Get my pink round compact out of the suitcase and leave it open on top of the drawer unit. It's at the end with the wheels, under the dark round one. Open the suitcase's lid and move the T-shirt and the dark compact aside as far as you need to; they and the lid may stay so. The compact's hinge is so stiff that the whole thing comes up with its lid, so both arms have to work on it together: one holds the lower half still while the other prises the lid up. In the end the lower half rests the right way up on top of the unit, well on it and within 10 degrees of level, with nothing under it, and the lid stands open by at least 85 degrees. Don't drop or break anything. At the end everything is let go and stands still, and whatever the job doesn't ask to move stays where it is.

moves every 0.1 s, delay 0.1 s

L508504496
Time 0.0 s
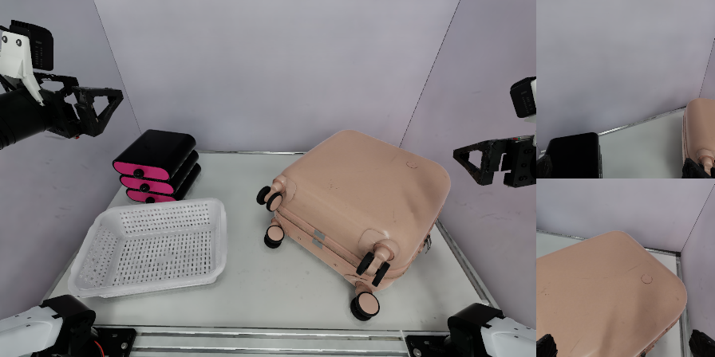C541 R593563344482542589598496521091 L431542356541506591591504459092

L515508491499501500500
L533518481499503500500
L540522474499501500500
L547527469499498499500
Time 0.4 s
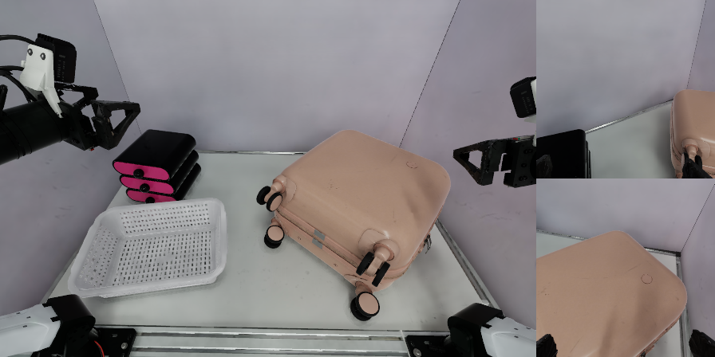C541 R593563344482542589598496521091 L441548352549510586586506450092

L545526471500494498500
L543525476500490496500
L545527479499489496500
L548527478498490495500
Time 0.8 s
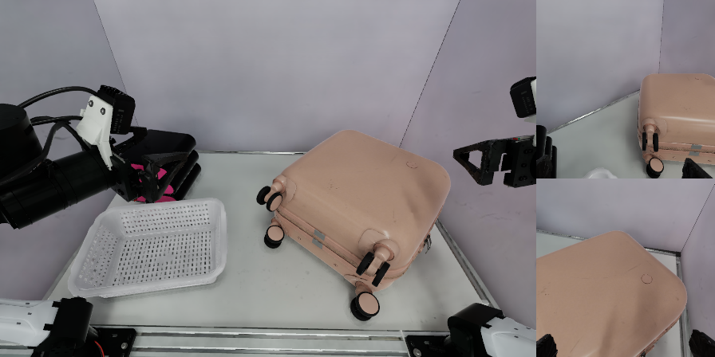C541 R593563344482542589598496521091 L460558339559513580580508440092

L551526475498492494500
L553526472497494493500
L555527471497496493500
L555525470497498493500
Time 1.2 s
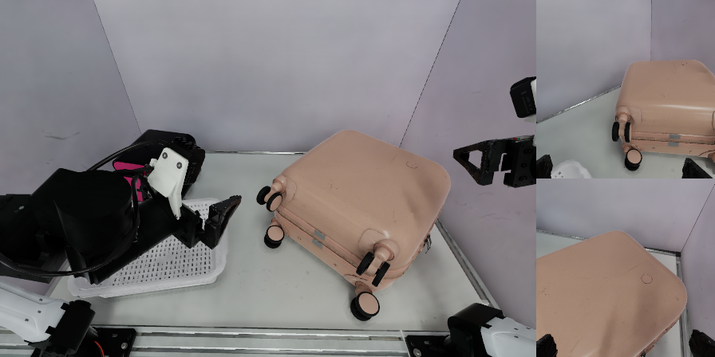C541 R593563344482542589598496521091 L483572328557518580580511441092

L557525469496499493500
L559524468496500493500
L561519467495500492500
L563515466495501490500
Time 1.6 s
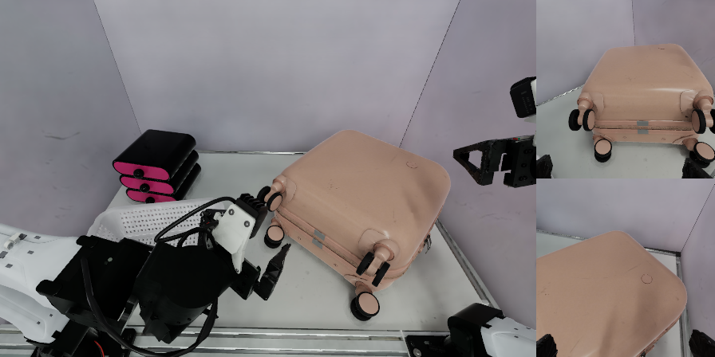C541 R593563344482542589598496521091 L503587316560522577577512437092

L563513466495501490500
L563515466495501491500
L564517466496502492500
L558520474496502493500
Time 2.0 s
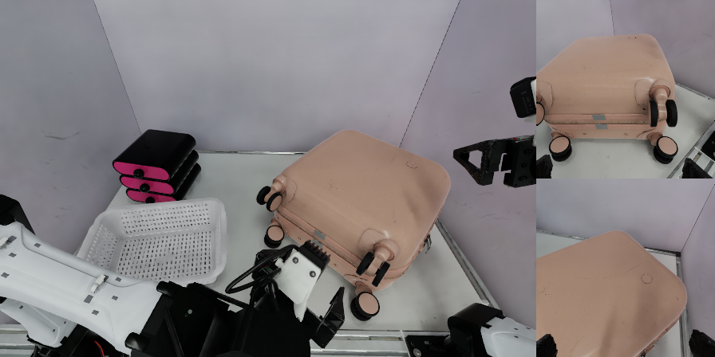C541 R593563344482542589598496521091 L524598305563524574574508434092

L552524482496501494500
L539527497497501494500
L532528507497500494500
L521521513498500494500
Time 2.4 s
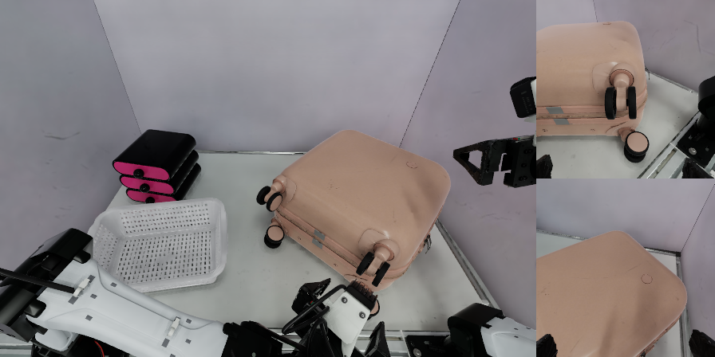C541 R593563344482543589598496521091 L539611299566525571572506431092

L515515517498499495500
L509506514499499496500
L505501509
L502499505
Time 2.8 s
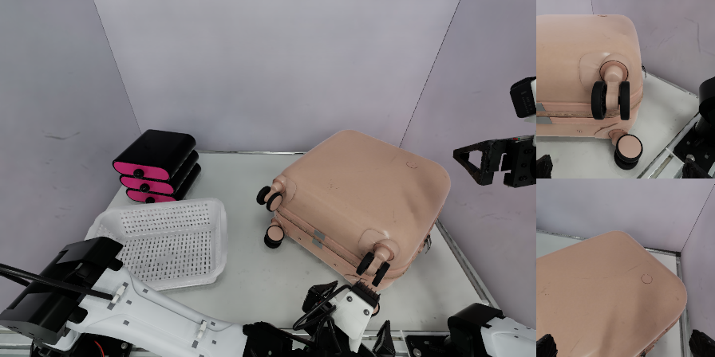C541 R593563344482543589598496521091 L544616301567524571572501431092

L500500505
L499502506
L499502506
L499502506
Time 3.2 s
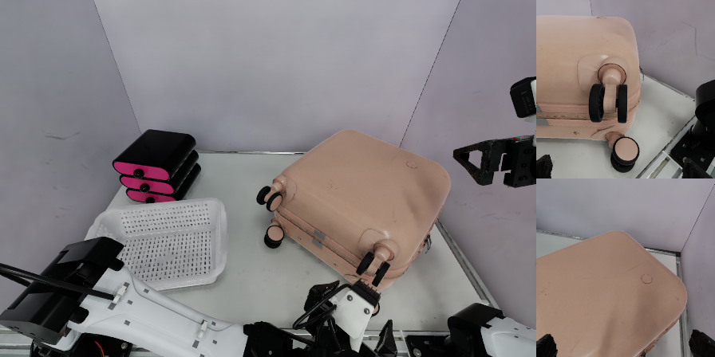C541 R593563344482543589598496521091 L544615301567523570572499431092

L499502506
L499501506
L499502506
L499502506
L499502506
L499502506
L499502506
L499502506
L499501505
L499501503
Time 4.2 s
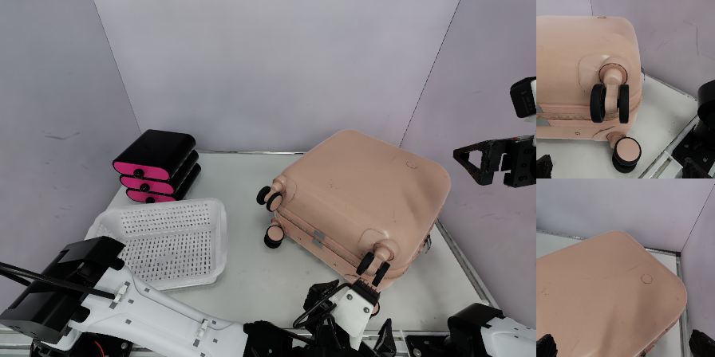C541 R593563344482543589598496521091 L544616302567523571572500431092

hold
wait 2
L503502505
L507504510
L515507521501499500495
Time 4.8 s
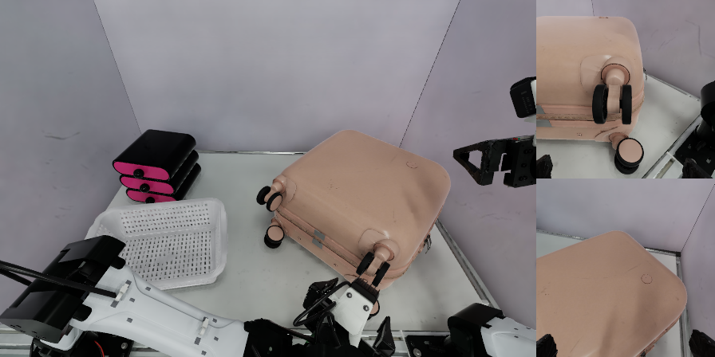C541 R593563344482543589598496521091 L544616303567523571573501431092

L521509529500500500495
L521504524500500499495
L523495521499501497500
L523487515499502494500
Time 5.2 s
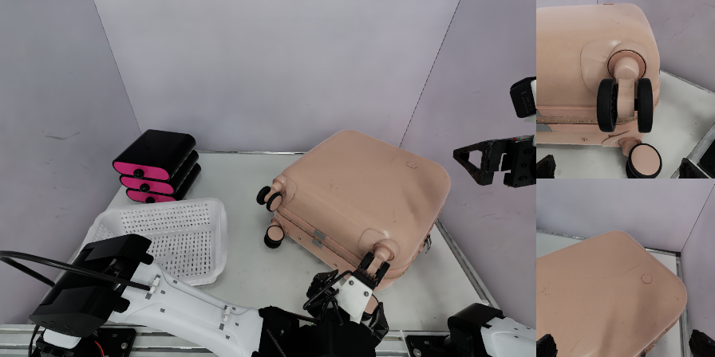C541 R593563344482543589598496521091 L547624313563526573574506434087

L523485512499503494500
L519488510499502495500
L517489509499502496500
L516488506499502496500
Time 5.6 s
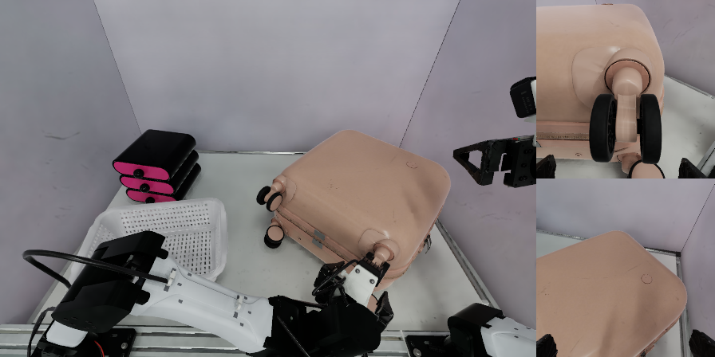C541 R593563344482543589598496521091 L551624317564525573574505433086

L515487504499502495500
L514487505499502495500
L513487504500501495500
L513487505500501496500
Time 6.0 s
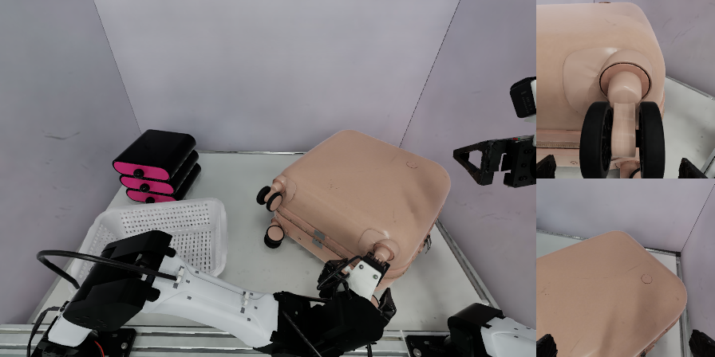C541 R593563344482543589598496521091 L554625320564525572574505433086

L514487505500501495500
L512486503499501495500
L510485502499501495500
L508485500499501495500
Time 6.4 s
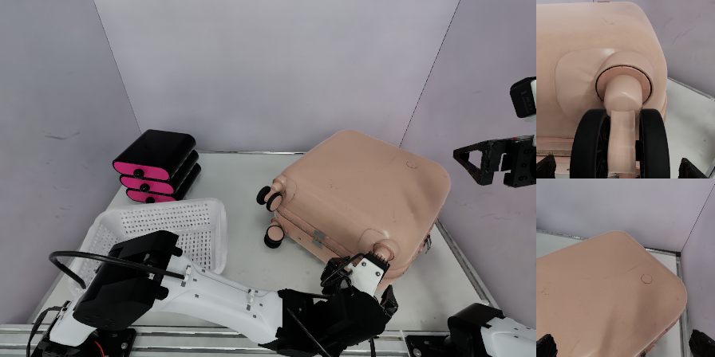C541 R593563344482543589598496521091 L556626321565525572574505433086

L507484499499501496500
L507485498499501496500
L507485499499501496495
L506485499499501496495
L506486499499501496490
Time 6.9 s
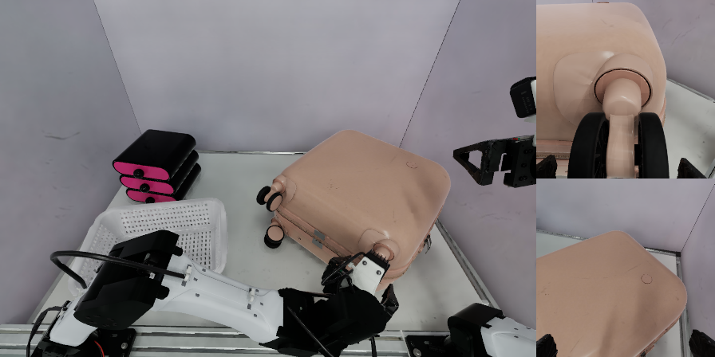C541 R593563344482543589598496521091 L556626322565525572573504432083

L506486499499501496490
L506486499499500496490
L506486499500500496490
L505486499500500496490
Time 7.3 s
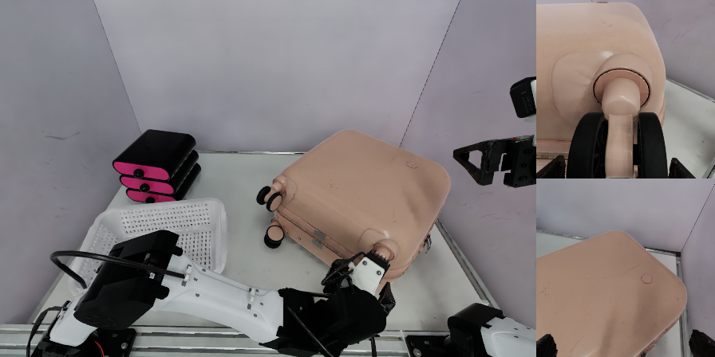C541 R593563344482543589598496521091 L556625321565525572573504432070

L505487499500500496490
L505487499499500496490
L505486499499500496490
L505487499499500496490
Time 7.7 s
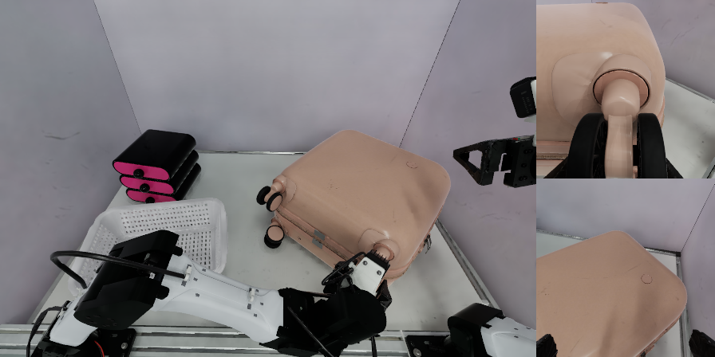C541 R593563344482543589598496521091 L556625321565525572573504432056

L505487499499500496490
L504486500500500496490
L504486500500499496490
L504486500500499496495
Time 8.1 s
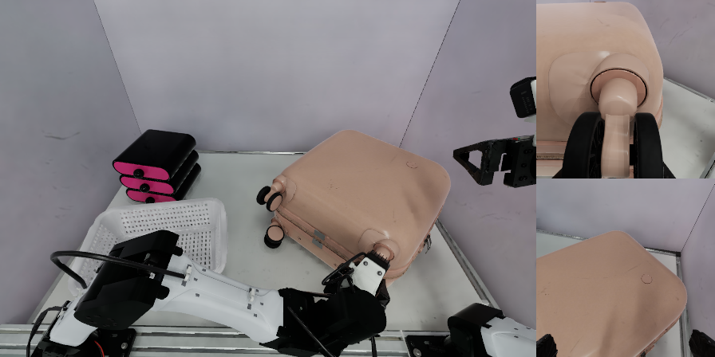C541 R593563344482543589598496521091 L557626321566525571573504431049

L504486500500499496495
L504486500500499496495
L504486500500499496505
L504486500500499496500
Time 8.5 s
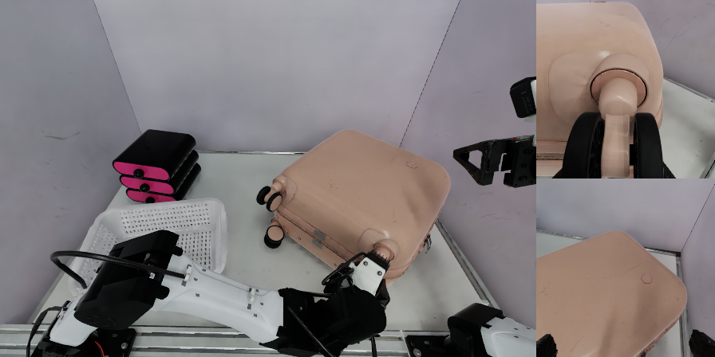C541 R593563344482543589598496521091 L557626321566525571573504431049

L504486500500499496500
L504486500500500496500
L504486500500500496500
L504486500500500496500
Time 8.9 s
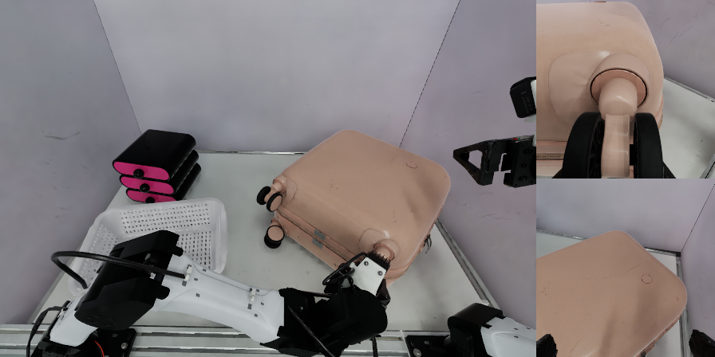C541 R593563344482543589598496521091 L557626321566525571573504431049

L504486500500500496500
L501480498500500495500
L498474495499500495500
L498460496499500495500
L498447496499499495500
L497432497499499494500
L497418497499500492500
L496412498498500487500
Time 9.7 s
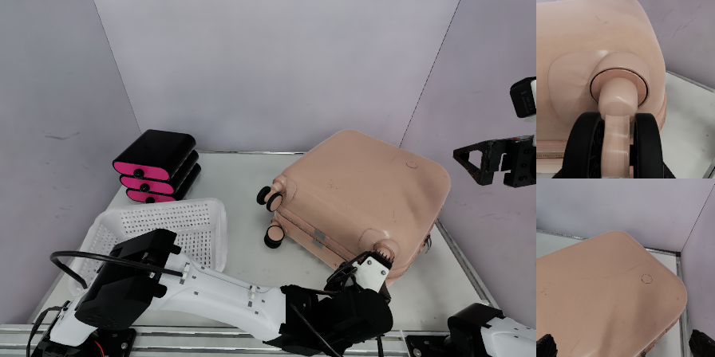C541 R593563344482543589598496521091 L556626321563530572573510432049

L495406499497500483500
L493398500496500478500
L492390502496500475500
L489384505495500473500
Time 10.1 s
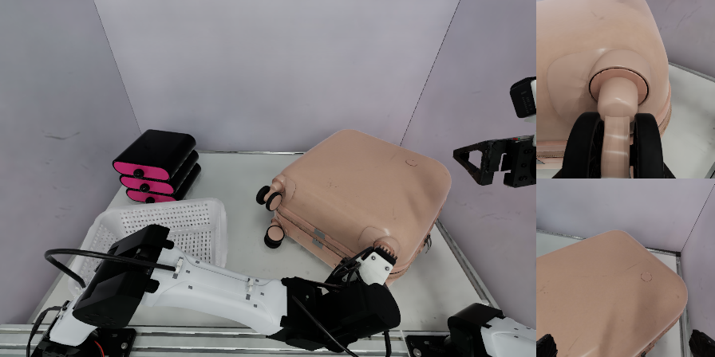C541 R593563344482543589598496521091 L555623322561534572572515432049

L487381507495500472500
L484379509492499468500
L481377512490499464500
L477375516487498460500
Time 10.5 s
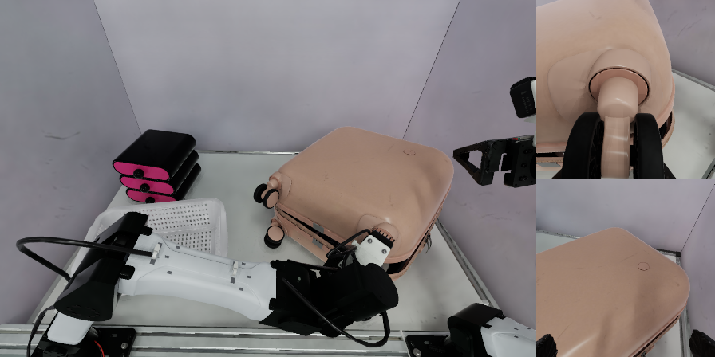C541 R593563344482543589598496521091 L552614324562536570572511431049

L472373520485497456500
L466374525484496454500
L461379529483496453500
L457385532483495453500
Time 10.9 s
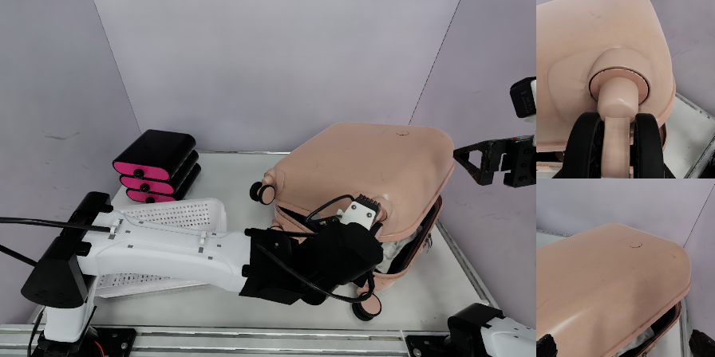C541 R593563344482543589598496521091 L547600328567536565572491431049

L454391535482493452500
L450398539481492452500
L447405542480490452500
L443412546480489453500
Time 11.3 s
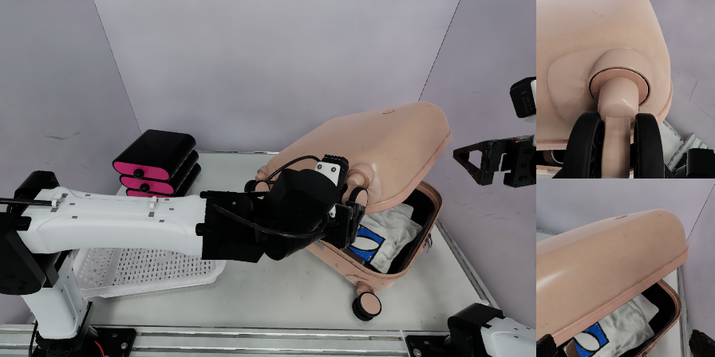C541 R593563344482543589598496521091 L538585334575531558566463435049

L440419549480488454500
L437429552480487456500
L435438554479487458500
L433449555479487460500
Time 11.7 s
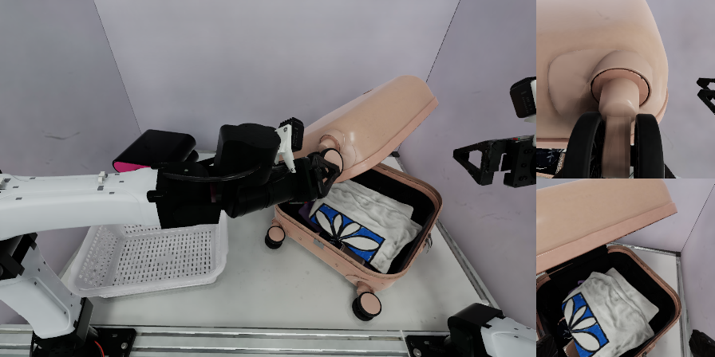C541 R593563344482543589598496521091 L526572343581520555553434446049

L433459555478488463500
L434469555478489465500
L436477553478490468500
L438485551479492470500
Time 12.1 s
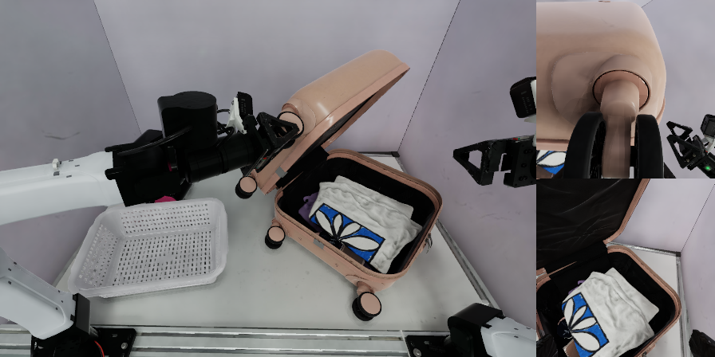C541 R593563344482543589598496521091 L509562357582507556532413464050

L440491549479493473500
L442497547479494474500
L444502545480496476500
L446508542480497476500
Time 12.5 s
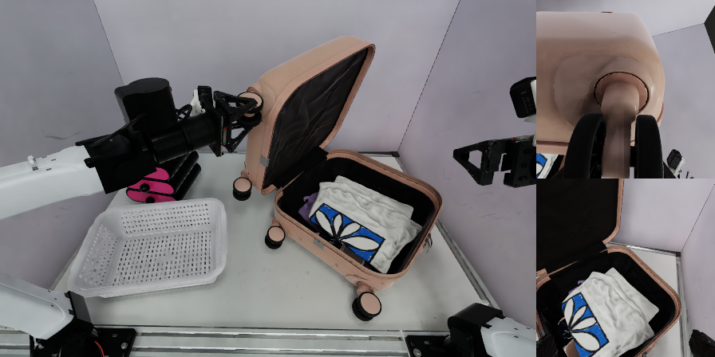C541 R593563344482543589598496521091 L492559371580498560512403481050

L447512540480498477500
L454515534482499479500
L461516527483501480500
L472514517487503484500
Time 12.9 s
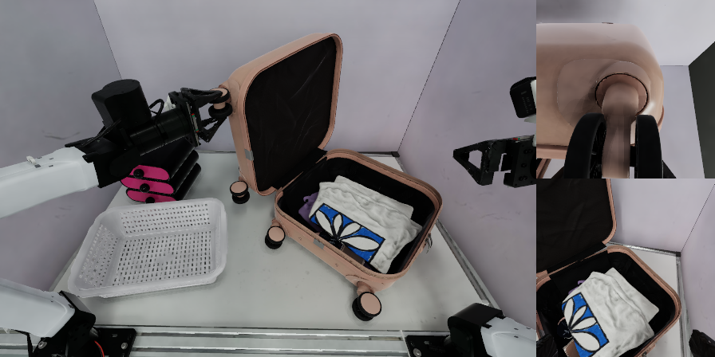C541 R593563344482543589598496521091 L474563386575492566492400497050

L481511510490504488500
L488509503494505492500
L492508500496505495500
L493508500497503497500
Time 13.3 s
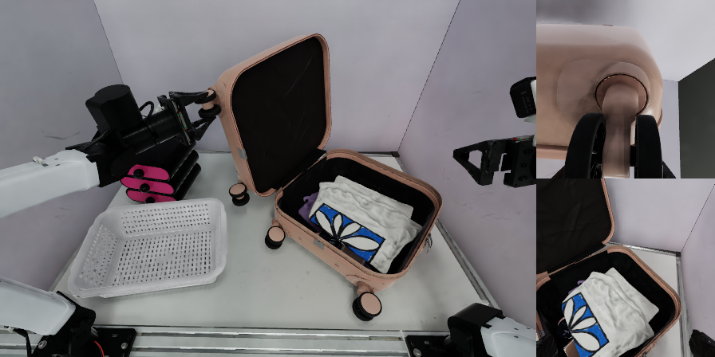C541 R593563344482543589598496521091 L468565391574490566482402505050

L494508500498502498500
L494508500
L494508500
L494508500
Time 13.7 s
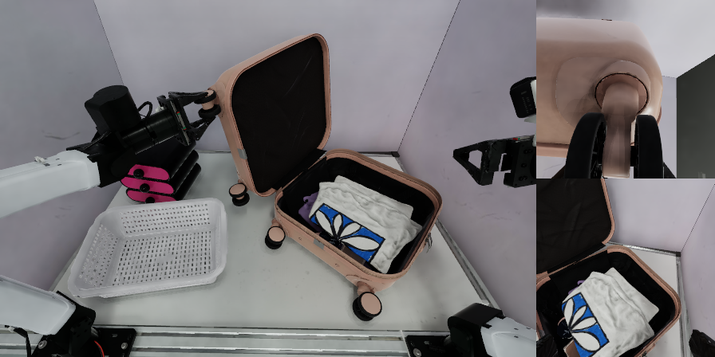C541 R593563344482543589598496521091 L468565391576488564480402506049

L494508500
L494508500
L494509500
R496506501496502502500 L494509500497500499539
R491513503493504504500 L493509500497500499539
R482528506483510510500 L494507499498500499529
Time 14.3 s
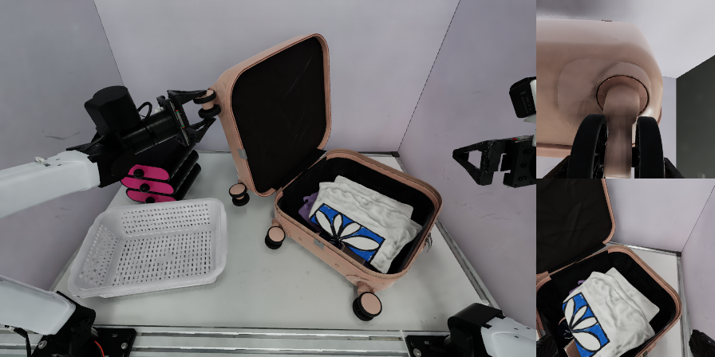C541 R592564344481543588597497522091 L467566392575489565480402506072

R478541510476517514500 L499505496
R476552512469524517500 L500505495
R476556512466528519500 L500504494
R475556509465529521500 L495504490
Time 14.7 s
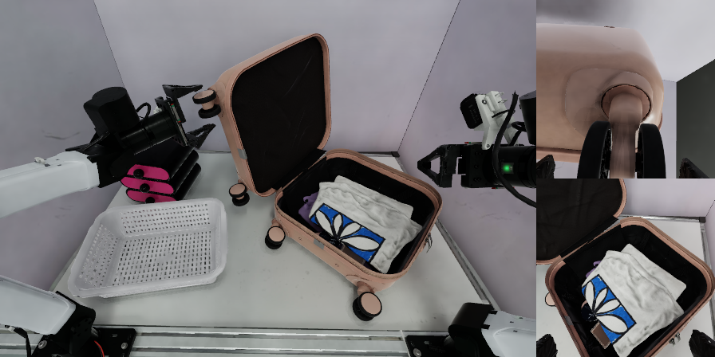C541 R581576347481562576598512515091 L466567392575489566480402507088

R474555507466529523500 L491504486
R468555504465527524500 L479504476
R466555502464526525500 L469499466
R464558502462525525500 L463497457502503498500
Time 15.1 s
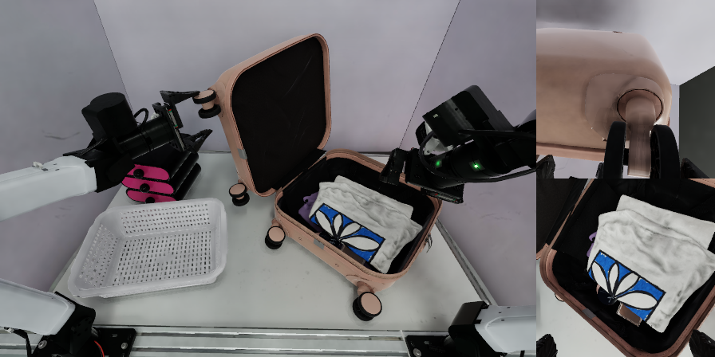C541 R571593352485582555595528483091 L462570391573491567481402509088

R462560502461525524500 L464498454501504498500
R460558502464523521500 L474503462499505499500
R458556504468521518500 L483508470497505500500
R461557504473516509500 L495511481496505500500
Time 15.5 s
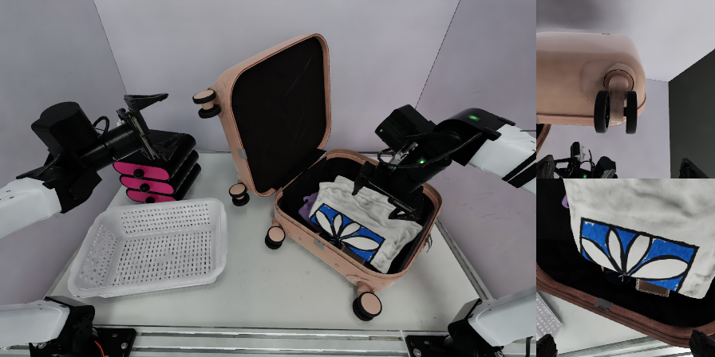C541 R560612354480595525582531451091 L450567380572486568478402503088

R465558505477512500500 L500513488496505501500
R470556505480508493500 L503512492496505500500
R473555503483505489500 L503509493497504500500
R478539502488503490500 L502508494497503500500
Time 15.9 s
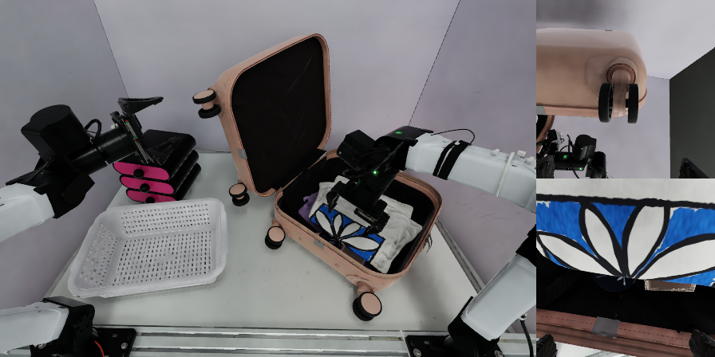C541 R551632356484599503575514436091 L449568378573487567479402505088

R483523504493503493500 L502508494497503500500
R492505503497503496500 L502508494497503500500
R498496502500503498500 L502508494497503500500
R501493499 L502508494498503500500
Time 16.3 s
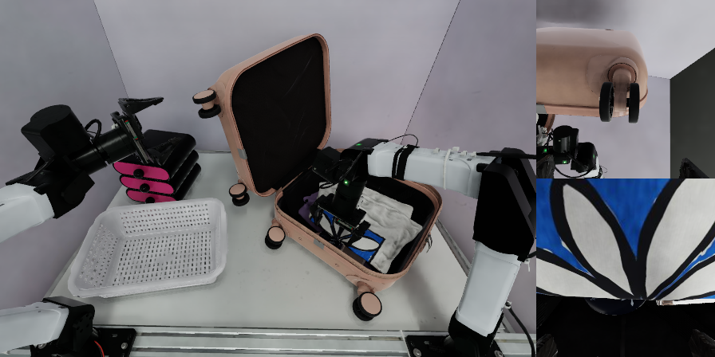C541 R545642357491599494575503434091 L449568378574488567479402505088

R502494498 L502507494498503500500
R502494498 L502507494498502500500
R502494498 L502507494498502500500
R502494498 L501507494498502500500
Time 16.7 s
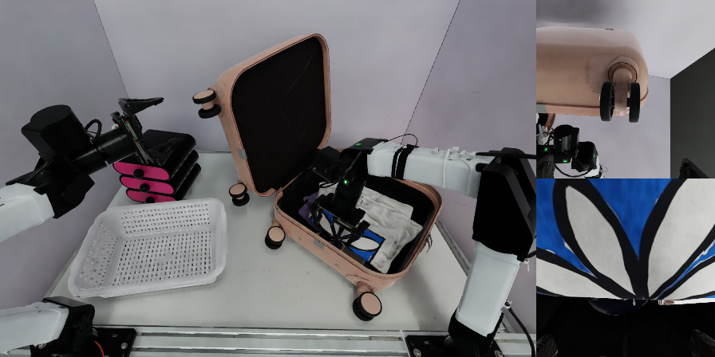C541 R545642357490599494574503433091 L449568378574488566479402506088

R502494498 L502507494498503500500
R502494498 L502507494498503500500
R503494498 L502507494498502500500
R503494498 L502507494498502500500
R503494498 L501507494498502500500
R502495499 L502507494498503500500
R502494499 L502507494498503500500
R502494499 L502507494498503500500
R502495499 L501507494498502500500
R502495499 L501507494498502500500
R503495499 L501507494498502500500
R503495498 L501507494498502500500
R503495498 L502507494498502500500
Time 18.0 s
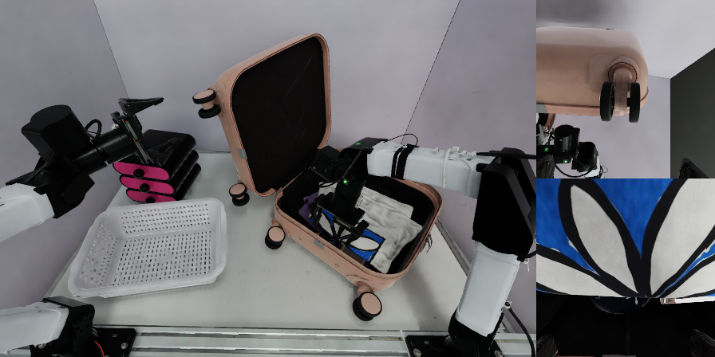C541 R545642357490599495574504433091 L449568378574488566479402506088

R503495498 L501506495
R503495498 L501502496
R503495498 L501501496
R503495498 L501501496
